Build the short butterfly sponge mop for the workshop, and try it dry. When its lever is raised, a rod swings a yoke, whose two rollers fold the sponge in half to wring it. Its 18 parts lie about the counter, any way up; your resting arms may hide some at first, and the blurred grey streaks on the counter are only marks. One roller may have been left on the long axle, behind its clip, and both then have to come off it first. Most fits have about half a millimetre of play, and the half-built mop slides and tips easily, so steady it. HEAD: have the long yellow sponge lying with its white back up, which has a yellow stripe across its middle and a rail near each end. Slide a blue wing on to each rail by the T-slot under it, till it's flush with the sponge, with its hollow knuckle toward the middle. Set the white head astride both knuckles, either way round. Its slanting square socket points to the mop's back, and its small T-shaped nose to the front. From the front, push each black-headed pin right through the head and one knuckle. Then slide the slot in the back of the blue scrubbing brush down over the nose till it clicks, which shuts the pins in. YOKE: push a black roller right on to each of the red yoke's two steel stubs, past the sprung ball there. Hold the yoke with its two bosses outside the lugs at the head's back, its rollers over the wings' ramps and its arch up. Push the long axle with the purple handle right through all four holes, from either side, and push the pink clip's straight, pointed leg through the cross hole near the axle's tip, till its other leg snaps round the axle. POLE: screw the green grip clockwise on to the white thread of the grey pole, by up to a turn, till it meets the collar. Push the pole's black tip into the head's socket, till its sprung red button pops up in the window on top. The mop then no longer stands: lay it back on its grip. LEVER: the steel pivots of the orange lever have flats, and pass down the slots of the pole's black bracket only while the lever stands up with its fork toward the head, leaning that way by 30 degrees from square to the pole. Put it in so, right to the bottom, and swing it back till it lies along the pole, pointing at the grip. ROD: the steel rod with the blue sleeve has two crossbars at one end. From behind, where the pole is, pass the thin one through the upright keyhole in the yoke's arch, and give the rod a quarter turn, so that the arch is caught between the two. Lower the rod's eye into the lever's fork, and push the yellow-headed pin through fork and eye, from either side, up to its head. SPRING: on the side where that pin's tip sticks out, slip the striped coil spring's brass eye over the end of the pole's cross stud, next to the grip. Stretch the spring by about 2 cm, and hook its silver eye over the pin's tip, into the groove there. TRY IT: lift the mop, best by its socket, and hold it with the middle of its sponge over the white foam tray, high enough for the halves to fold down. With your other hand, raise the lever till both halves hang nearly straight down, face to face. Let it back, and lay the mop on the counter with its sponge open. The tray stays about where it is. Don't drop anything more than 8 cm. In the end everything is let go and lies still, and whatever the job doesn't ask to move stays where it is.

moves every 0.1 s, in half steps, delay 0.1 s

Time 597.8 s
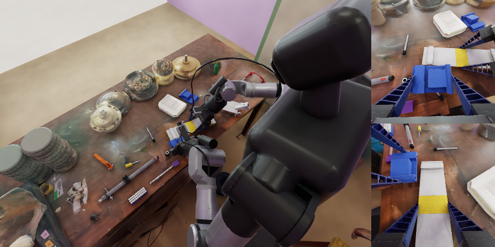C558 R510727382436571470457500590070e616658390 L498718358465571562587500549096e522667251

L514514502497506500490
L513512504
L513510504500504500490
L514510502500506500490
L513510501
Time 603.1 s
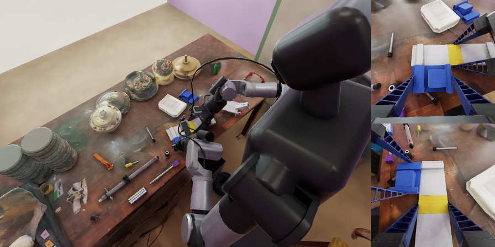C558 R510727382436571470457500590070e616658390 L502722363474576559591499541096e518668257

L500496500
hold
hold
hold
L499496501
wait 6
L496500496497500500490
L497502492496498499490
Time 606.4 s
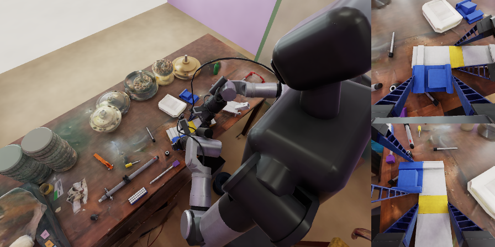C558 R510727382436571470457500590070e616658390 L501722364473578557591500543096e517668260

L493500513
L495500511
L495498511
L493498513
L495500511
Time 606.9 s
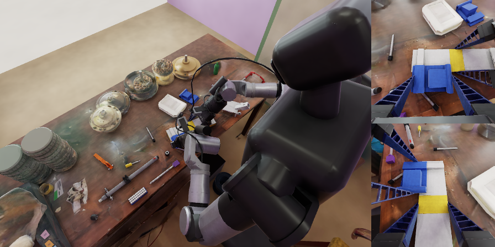C558 R510727382436571470457500590070e616658390 L499722366474578557590500543096e516668263

L495500511
L493498513
L495498511
L495500511
L493500513
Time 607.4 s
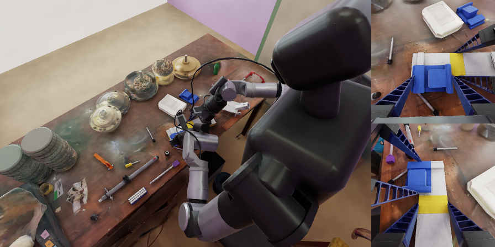C558 R510727382436571470457500590070e616658390 L498722369473578557590500543096e515668266

L495498511
L495500511
L493500513
L495498511e485494510
L495500511e483494512
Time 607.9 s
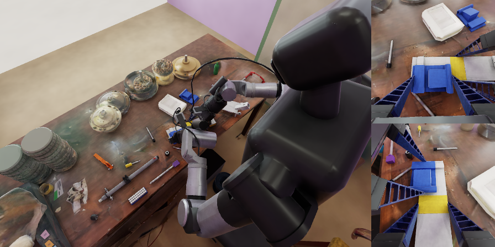C558 R510727382436571470457500590070e616658390 L497722372474578557590500543096e515667269

L493500513
L495500511
L495500511
L495500511
L495500511
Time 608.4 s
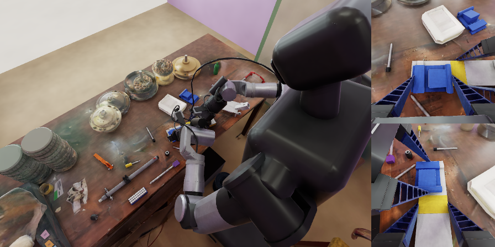C558 R510727382436571470457500590070e616658390 L495722375473578557590500543096e512667271

L495500511
L493500513
L500500500
R500500494 L500500500
R500500494
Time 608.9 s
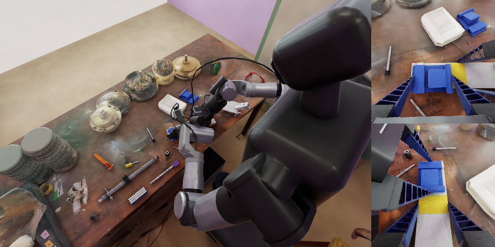C558 R510727382436571470458500591070e616658390 L495722377474578557591500542096e512666273

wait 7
L499498501
L499496501501502499490
L496496507
L493498513
L496498513
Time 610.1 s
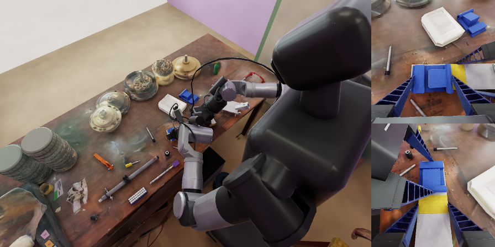C558 R510727382436571470457500590070e616658390 L494722377474578557591499542096e511666273

L499498507
L500498503e490496502
Le490496499
hold
hold
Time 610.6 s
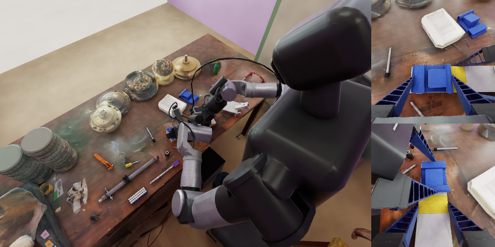C558 R510727382436571470457500590070e616658390 L494722378475578557591499542096e510665274

hold
hold
hold
L501498499
hold
L503500497
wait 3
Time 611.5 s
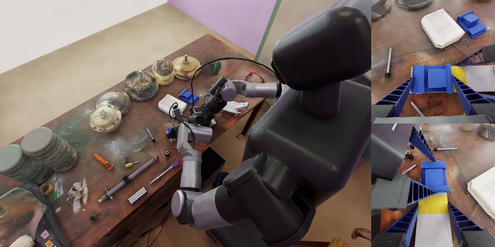C558 R510727381436571470457500590070e616658390 L494721378474578557591499542096e510665274

hold
L503500500500502500514
L503500500500502500508
L503500500500500500506
hold
hold
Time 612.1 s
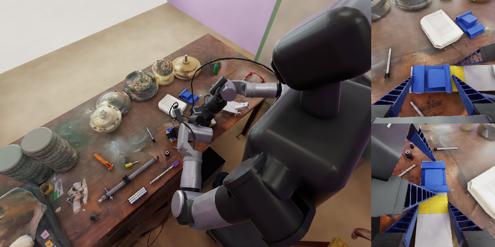C558 R510727382436571470457500590070e616658390 L494721378475577558591499541102e510665274

hold
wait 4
R500500500500500500514
R500500500500500500512
R500500500500500500509
hold
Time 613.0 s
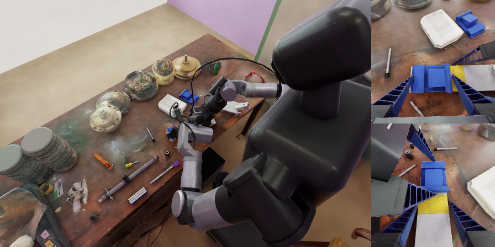C558 R510727382436571470457500590080e617658390 L494721378475578558591499541102e510665274

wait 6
R519480509 L503488491
R537458519 L506476481
R530466517 L505478486
R521470525500514497500 L507476487
R524468539498526493500 L508468480
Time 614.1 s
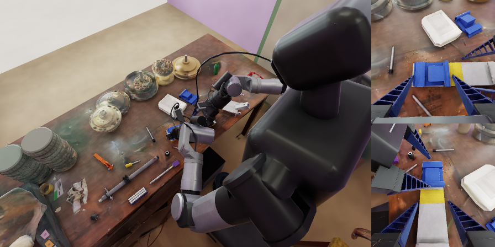C558 R515721385436571471460501592080e622655392 L496718375474578557591499541102e510665272

R517466555501530493500 L505476489
R509472558500534492500 L501490499
R503476558500536492492
R501478561500536492492
R494482562500534492491
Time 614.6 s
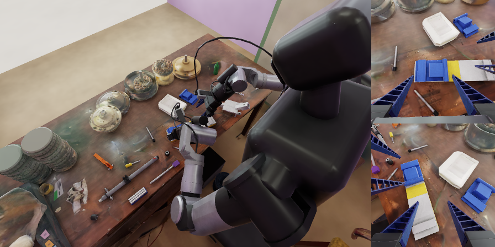C558 R519715400436577491491504600075e625654394 L497715373474578557591499541102e510665270

R489482564501534493494
R488488565501536493492
R484494564498536493494
R481498564498536493500
R481502564500536492500
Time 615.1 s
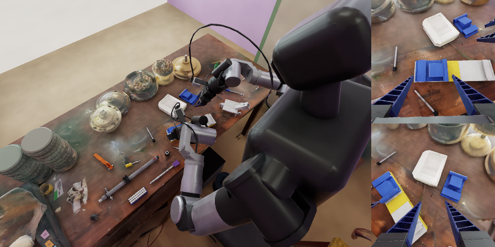C558 R517713417443581511525504597063e617654394 L497714373475578558591499541102e509665270

R488502536500520494500
R488504530500518494500
R489510539498524493500
R486506536498522496500
R494504521500512497500
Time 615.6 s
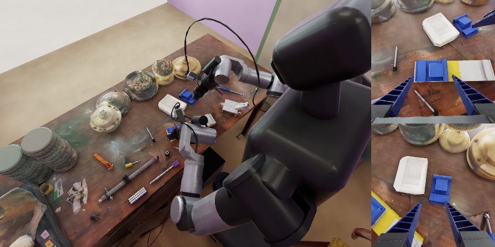C558 R514714428452585523547502588063e607653394 L496714373475578558591499541102e509665270

R492506514500510497500
R492508517500512497500
R492508514500510497500
R493506513500508497500
R495504511500508497500
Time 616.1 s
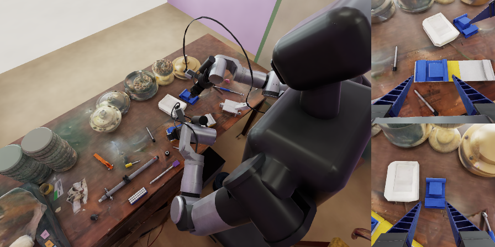C558 R512716433457586528556501583063e601652394 L496714373475578558591499541102e509665270

R495504511501508499500
R493504510501506499500
R493504510499506499500
R495502506
hold
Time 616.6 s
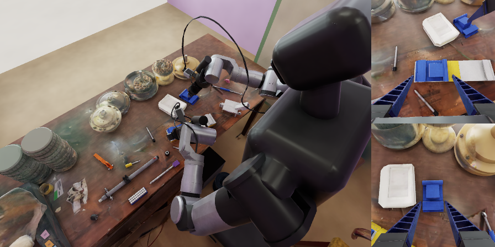C558 R511717436460587530561500579063e597651394 L496714373475578558591499541102e509665270

hold
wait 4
R492514506
R486524509
R489526506
R494516503
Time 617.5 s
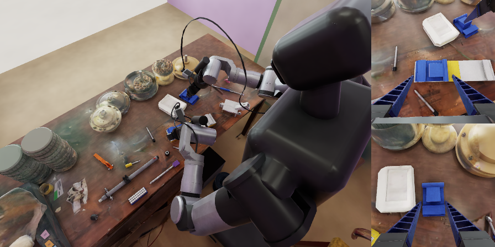C558 R509720437460587530561501579063e594651393 L496714373475578558591499541102e509665270

R496514504
R495514506
R496514504
R496512504
R494512503
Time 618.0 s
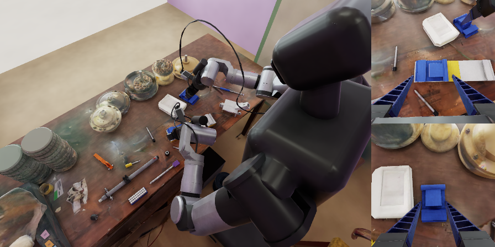C558 R507724438460587530561501579063e591650392 L496714373475578558591499541102e509665270

R496512502
R497512503
R499508501501498499460
R500502500501498499460
R500500500500500500460
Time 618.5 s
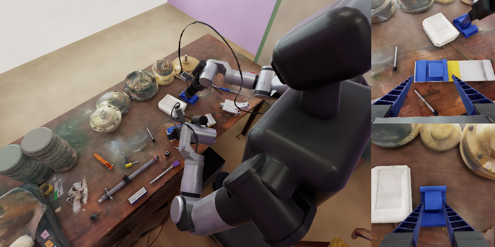C558 R506726439460587530561500579045e589649392 L496714373475578558591499541102e509665270

R500500500500500500460
R500500500500500500460
R500500500500500500460
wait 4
R504476496500498500490 L500492500497488492500
R507454490500496500490 L501482501494476483500
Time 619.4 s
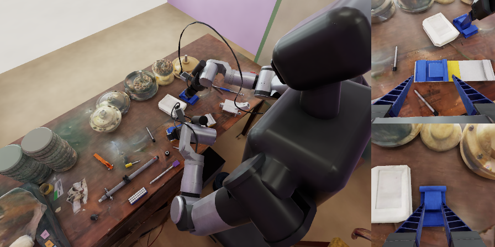C558 R506725439460587530561500579041e590650392 L496714373474578556590498543102e510665271

R522454474501490501490 L502476507495476482500
R537468455501484501490 L500480506495478485500
R541476451500482500490 L499482504495480487500
R538478448500482500490 L500482506495482487500
R541482445500482500490 L500482506495480487500e481484532
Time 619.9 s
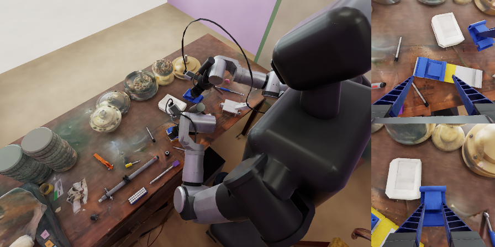C558 R513716430457586526552500586041e603653394 L497710373476585547579489561102e511665279

R542484441501482499490 L502482504495480487500e474480531
R539486441501482499490 L500482503494482489495
R539488438500480500490 L502484504495482487495
R540492439500480500490 L500482506495482487500
R539494438500480500490 L499484504495480487500e471474528
